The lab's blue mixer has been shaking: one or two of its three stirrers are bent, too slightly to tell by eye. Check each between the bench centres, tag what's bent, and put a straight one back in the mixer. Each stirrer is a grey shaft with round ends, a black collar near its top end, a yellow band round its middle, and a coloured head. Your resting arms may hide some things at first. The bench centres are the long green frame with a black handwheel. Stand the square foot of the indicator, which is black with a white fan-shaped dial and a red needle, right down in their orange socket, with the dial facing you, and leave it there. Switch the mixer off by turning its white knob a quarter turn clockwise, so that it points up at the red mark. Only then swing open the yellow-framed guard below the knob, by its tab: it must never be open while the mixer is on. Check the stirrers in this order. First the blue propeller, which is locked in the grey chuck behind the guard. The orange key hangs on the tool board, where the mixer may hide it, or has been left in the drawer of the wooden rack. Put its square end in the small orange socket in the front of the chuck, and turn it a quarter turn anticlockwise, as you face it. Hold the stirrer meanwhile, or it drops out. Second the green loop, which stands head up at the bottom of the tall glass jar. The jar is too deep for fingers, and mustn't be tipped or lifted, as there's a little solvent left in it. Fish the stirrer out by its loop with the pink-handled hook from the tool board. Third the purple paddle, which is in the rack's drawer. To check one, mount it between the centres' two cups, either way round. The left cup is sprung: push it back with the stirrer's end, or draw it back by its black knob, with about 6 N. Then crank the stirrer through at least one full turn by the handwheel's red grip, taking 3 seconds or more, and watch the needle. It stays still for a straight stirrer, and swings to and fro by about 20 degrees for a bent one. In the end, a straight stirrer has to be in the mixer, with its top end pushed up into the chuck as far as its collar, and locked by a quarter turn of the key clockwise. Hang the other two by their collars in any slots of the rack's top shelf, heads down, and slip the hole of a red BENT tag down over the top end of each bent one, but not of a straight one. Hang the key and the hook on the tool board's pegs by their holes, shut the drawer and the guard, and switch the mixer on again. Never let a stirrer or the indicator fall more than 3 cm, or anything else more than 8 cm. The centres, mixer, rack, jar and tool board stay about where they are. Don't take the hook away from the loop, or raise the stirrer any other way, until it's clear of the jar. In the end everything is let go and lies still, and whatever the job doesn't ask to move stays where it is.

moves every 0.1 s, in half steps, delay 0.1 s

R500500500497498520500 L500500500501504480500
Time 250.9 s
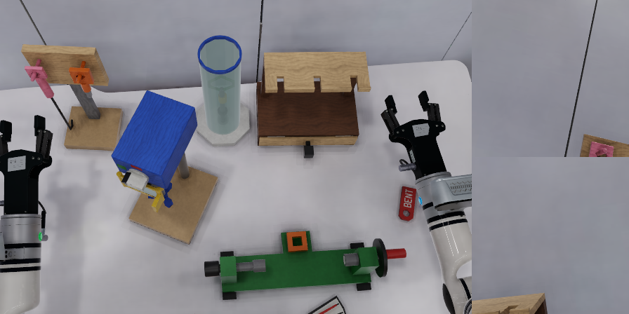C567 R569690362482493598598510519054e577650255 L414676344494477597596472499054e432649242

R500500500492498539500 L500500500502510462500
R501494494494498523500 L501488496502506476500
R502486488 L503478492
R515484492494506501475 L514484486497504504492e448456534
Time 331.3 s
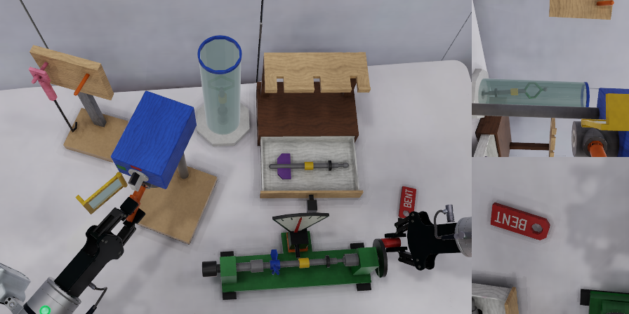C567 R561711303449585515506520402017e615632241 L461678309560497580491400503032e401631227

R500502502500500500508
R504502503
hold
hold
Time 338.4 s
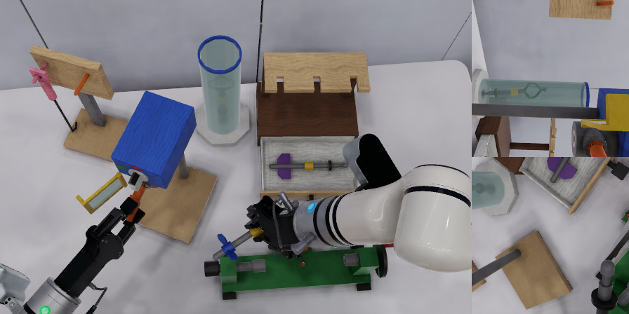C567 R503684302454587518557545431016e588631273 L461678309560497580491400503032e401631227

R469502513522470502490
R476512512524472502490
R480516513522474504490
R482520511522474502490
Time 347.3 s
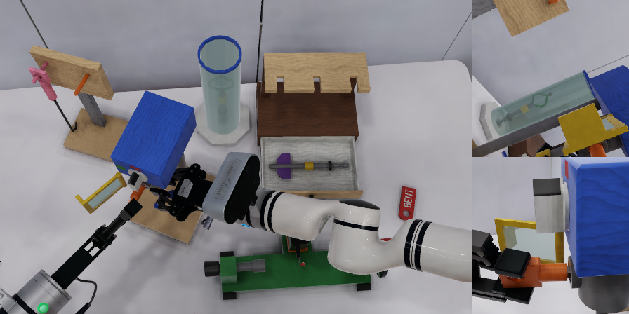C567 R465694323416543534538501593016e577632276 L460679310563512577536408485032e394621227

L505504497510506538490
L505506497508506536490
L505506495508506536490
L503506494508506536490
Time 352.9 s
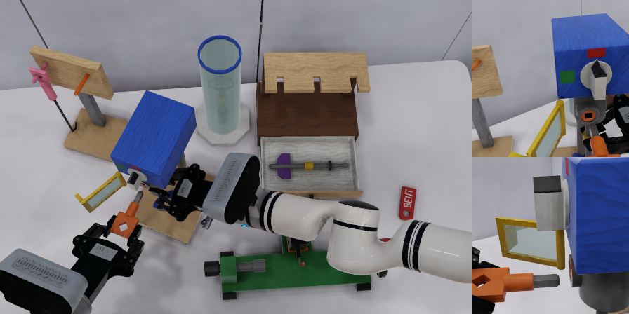C567 R464695324416542534538501593016e576633276 L457682304529553580593504463032e418640186

R502504500 L497494504
R502504500 L498496502
R502504500
R502504500
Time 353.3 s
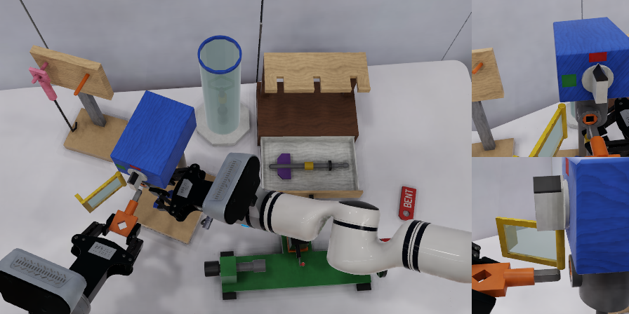C567 R464695324416542534538501593016e576633276 L456681304529552580593505463032e418640186

R502504500
R502504500
R502502500500500500514 L497498493507500497490
R500500500500500500513 L496494487513500496490
R519488493500500500510 L484488473520500491490
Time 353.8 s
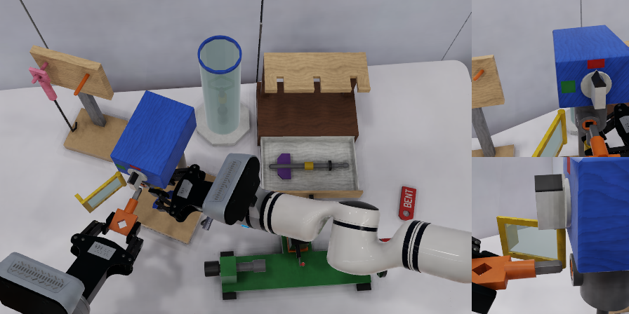C567 R464695323416543533537501593022e577633276 L457680304530548582593505463032e417638184

R540476488 L479472468528500488490
R564464502501508508517 L461456477526496490490
R575456514499514516517 L461438494522498491490
R569462523499516520510 L462450522505500495490
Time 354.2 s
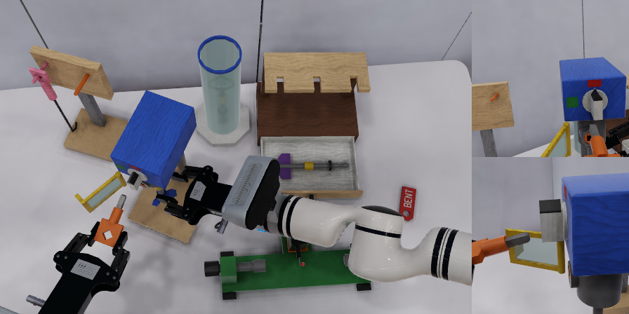C567 R471688321415539535539503592038e585633273 L453672299533529590594502465032e407625181

R556462527500516522500 L460470544488500500490
R541468523499514520500 L473480542486502500490
R537468520499514518500 L477488543482502497490e471492544
R539460523501514518500 L467490551478502500490
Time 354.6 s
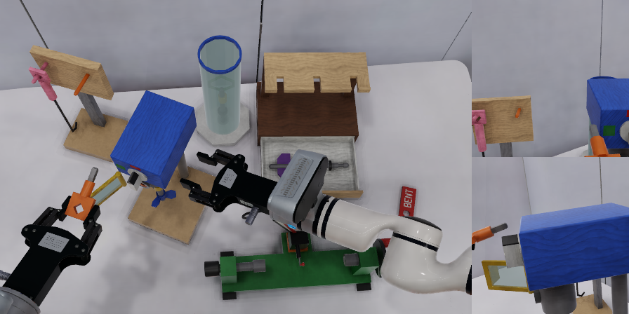C567 R481681326414526543547509588044e594637265 L444665307532534588594498467032e400619187

R541462523503516519500 L469486554480502501490
R541460523503518517500e515528448 L467490555480502501490
R538458516503518519500 L464488559477502502490
R536458514503516517500 L462482559479502503490e465440588
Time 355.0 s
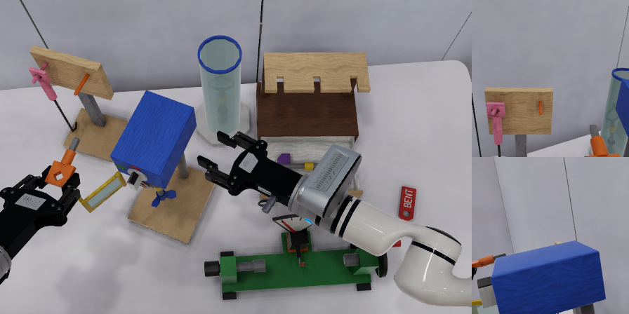C567 R488672330417514554555514582044e597641256 L437664318533547582594490468032e392613201

R538456516504518515500 L462478561479502503490e478444584
R540448519506520515500 L462482559478500498490
R536456514504520515500 L466478559482500499490
R538454514503522517500 L478482545486500500490
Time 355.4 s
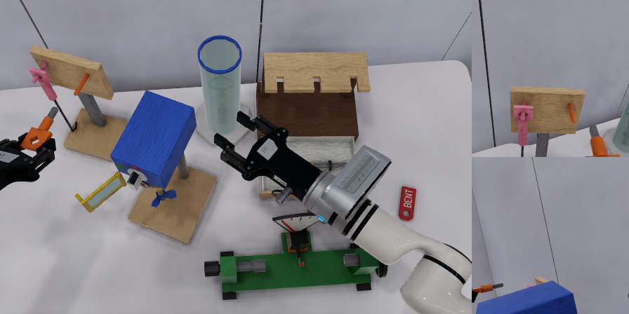C567 R495661334423503564563517575044e597646246 L428661329532560573594486470032e388603217

R542446517505522517500 L486486534490500500490
R536456514504518515500 L490492523492500501490
R536456514504520515500 L496496512484476473490
R540448517506522515500 L502498502474452447490
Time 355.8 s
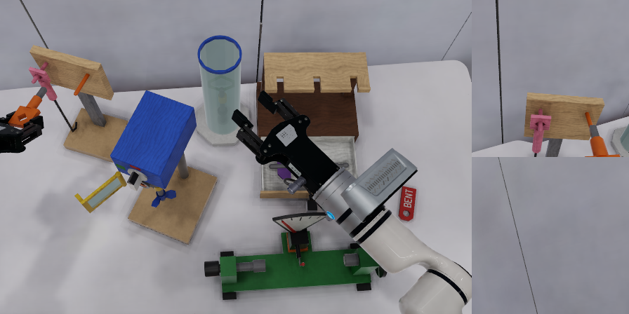C567 R502651337433492574571522567044e593651236 L425659335532565569595478476032e388601226

R532454513506518515500 L500500500479460456490
R527468510502514511500 L499498504478452452490
R525472510503512509500 L500498502468436434490e499468506
R515482507476500545500 L502496502467434430490e499464506
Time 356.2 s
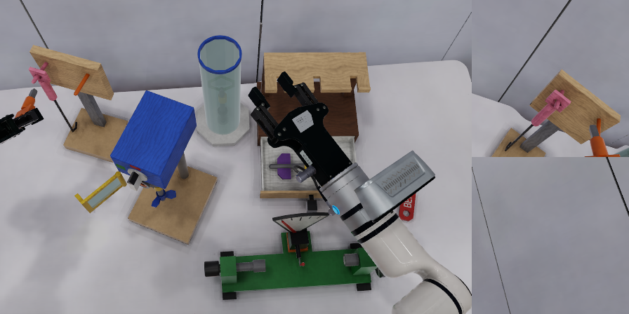C567 R508643340443484581577526559044e587655230 L425659335532565568578441520032e388598226

R508496503449488579500 L499492506467432428490
R506502503441482588500 L497494504467432430490
R506500501441482588500 L497496504467432430490
R508500503441482586500e508496503 L499492504467432430490
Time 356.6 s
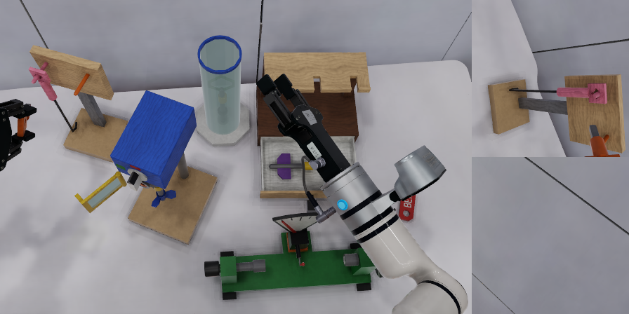C567 R509642340445483582541580544044e587655230 L425660335533565568514425565032e388592227

R506498503443482586500e508498503 L501494504467432430490
R506498503443484586500 L503494505469432430490
R506500503441484586500 L503492505469432430490
R506500503441482588500 L501492504467434430490
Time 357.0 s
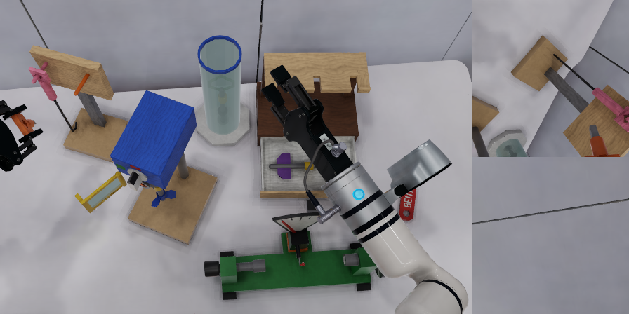C567 R509642340445483582475597503044e590654232 L425660335532566568441457569032e389586229

R506496501443482588500 L501490506467434430490
R509498506444484584500 L506500515478458462490e517462533
R507500505444484584500 L512508524488486496490
R507500505446484582500 L527508547487492508490
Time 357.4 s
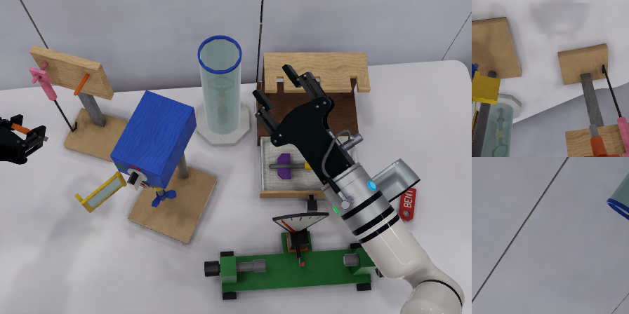C567 R509641339445483582425552460044e594651236 L425662334531569566410499543032e391580234

R509500506452486573500e509494510 L533516556482492511490
R509498506468492547500e500500498 L544498554490500509490
R506500503487498518500 L541500545491502505490
R506500503 L525520531485498506490
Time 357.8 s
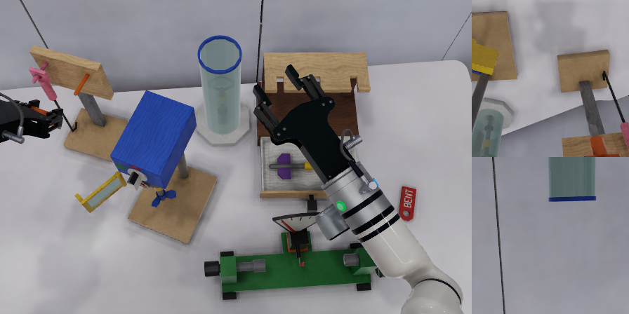C567 R509641340445483582417501444044e596650239 L429666343522578559407499536032e400574249

R506500501 L526518527487498506490
R506500501 L527512523491500505490
R506500503 L519512517493498503490
R506500503 L513510510493498503490
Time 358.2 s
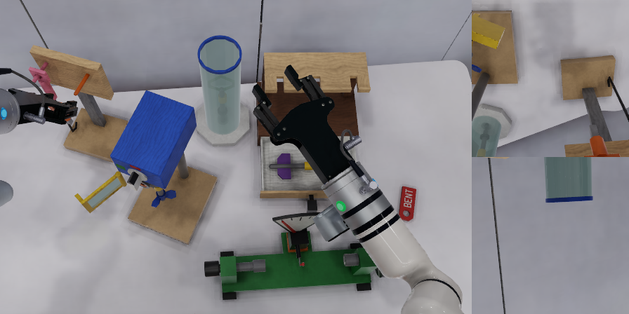C567 R509641340445483582417499444044e596649239 L432670348518583553406500533032e407575258

R506500503 L511508508493500503490
R504500501 L509508510
L511510510493500503490
L509512508493498503490
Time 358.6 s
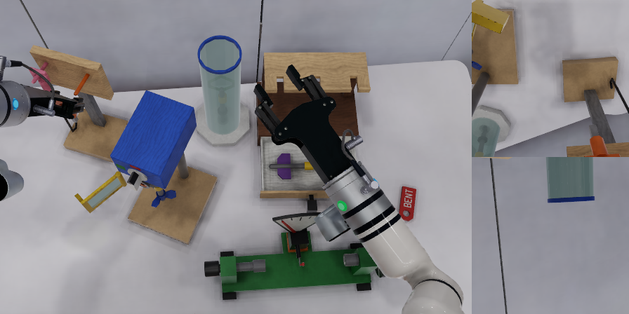C567 R509641340445483582417499444044e596649239 L433671350516585550405500532032e410576262

L513508508496498501490
L508506503
L504500503
hold
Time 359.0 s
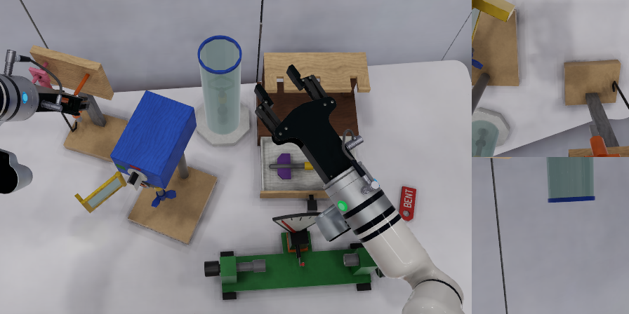C567 R509641340445483582417499444044e596649239 L434673351515587548405500530032e413577264

hold
L503500505
L505500509
L509502518
L513504522502500500490
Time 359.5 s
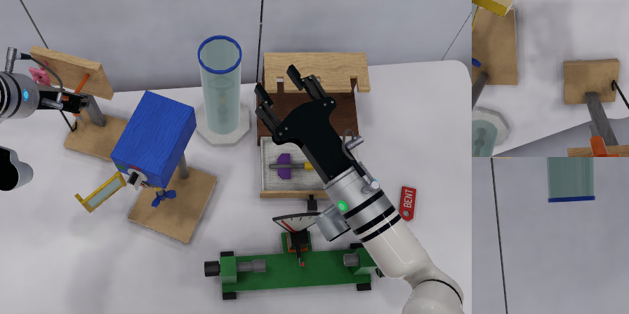C567 R509641340445483582417499444044e596649238 L434673352515587548405499530032e414578265

L512504514
L508504513
L503502517
L508504513
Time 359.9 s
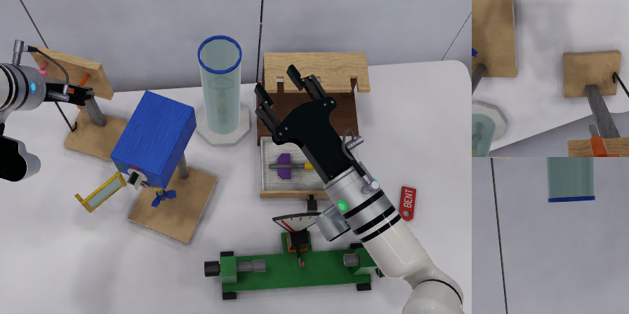C567 R509641340445483582417499444044e596649238 L436673356514586549405499530032e416580267

L508504513
L507502507
L505506507
L505508509
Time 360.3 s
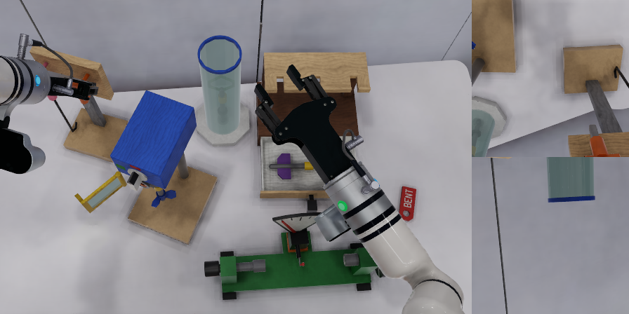C567 R509641340445483582417499444044e596649238 L437674358514586549405499530032e417582269

L505508507
L504506501
L500504498
hold
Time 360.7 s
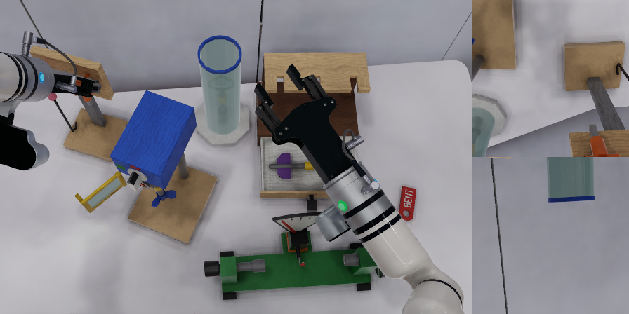C567 R509641340445483582417499444044e596649238 L437674359515586549405499530032e419583270

hold
L500502498498500502515
L500502498498500502515
L500500500500500500511
hold
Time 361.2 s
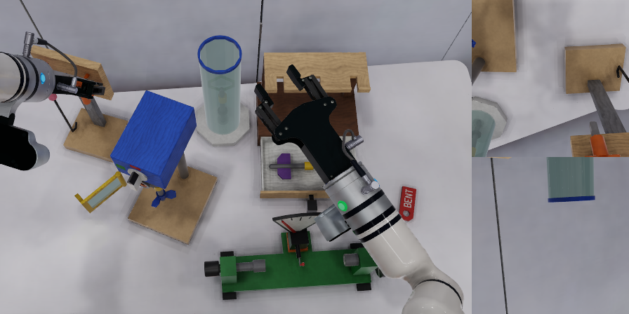C567 R509641340445483582417499444044e596649238 L437675359514587548405499530044e419583270

hold
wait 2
L494474485
L493450468
L497446457504504501460
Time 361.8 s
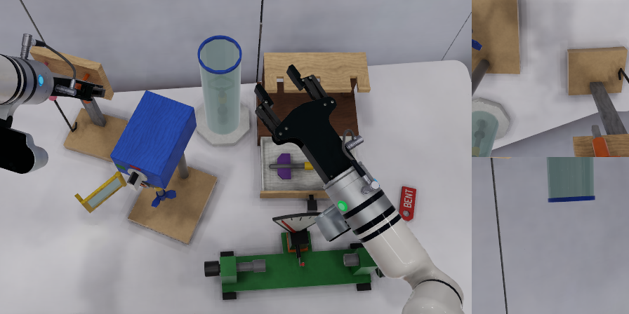C567 R509641340445483582417499444044e596649238 L437672356515587547405500530045e417580268

L506454448506508501460
L504472462504506501468
L499484492512542524488
L497494504519580548500
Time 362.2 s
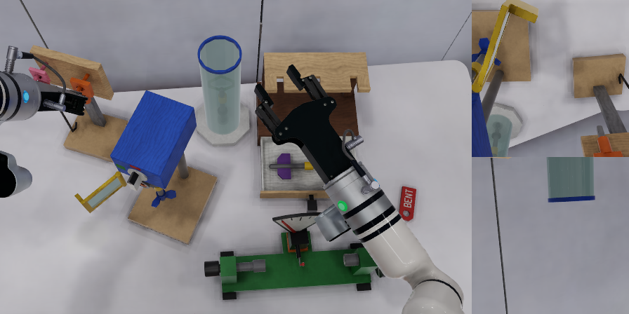C567 R509641340445483582417499444044e596649238 L439665348516586549408495539000e412571261

L496502499516590551500
L495506495516588553500
L493508495516586553500
L499506494516590553500
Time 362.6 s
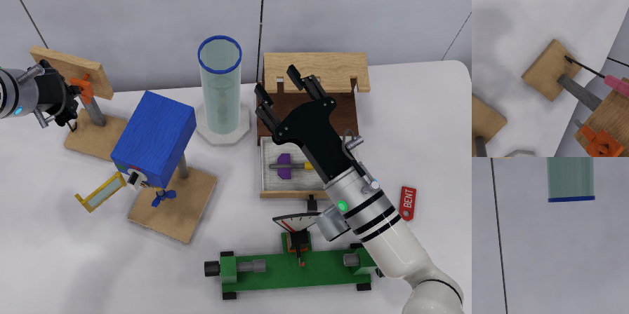C567 R509641340445483582417499444044e596649238 L438664349516585550462458583000e410574260

L499506496516588551500
L497508495514588551500
L499508496514588553500e500508502
L496508497516588553500e500504502
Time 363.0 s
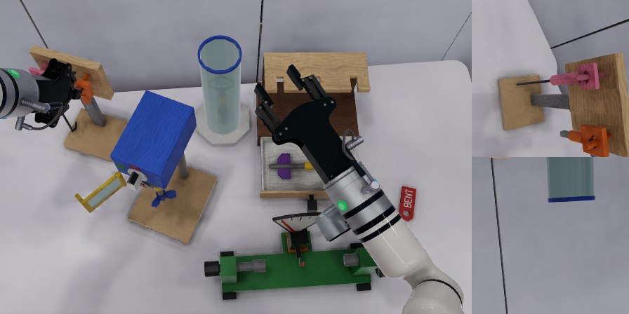C567 R509641340445483582417499444044e596649238 L438664348516585550541448575000e408576260

L502502498516590551500
L502502498516588549500
L493522491511552532500
L492536485508518511500
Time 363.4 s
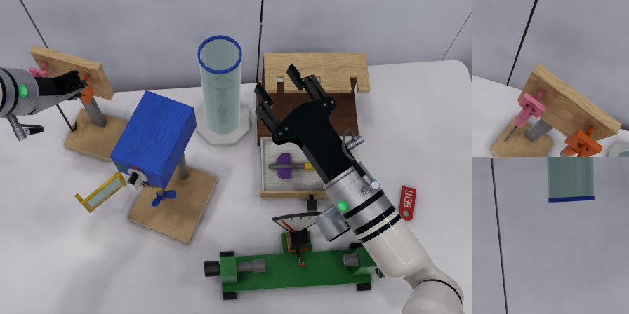C567 R509641340445483582417499444044e596649238 L438665349516585550591467525000e407578259

L492554476511514510500
L488564476514518512500
L491556478511518510500
L493554479513516510500
